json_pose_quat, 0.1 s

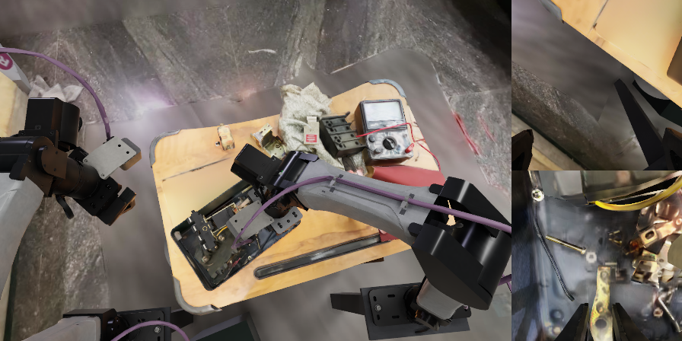R 202 -16 44, -9 18 -98, 85 52 2, 15. L 258 276 159, 11 -11 -99, -69 -72 0, 89. Camera 53 21 798, 33 -3 -95, -9 -100 0
{"right": {"position": [0.202, -0.016, 0.044], "rotation": [0.082, -0.486, -0.868, -0.057], "gripper": 0.015}, "left": {"position": [0.258, 0.276, 0.159], "rotation": [0.032, 0.925, -0.371, 0.075], "gripper": 0.089}}

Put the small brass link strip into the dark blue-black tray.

{"right": {"position": [0.197, -0.017, 0.043], "rotation": [0.091, -0.483, -0.870, -0.049], "gripper": 0.011}, "left": {"gripper": 0.090}}
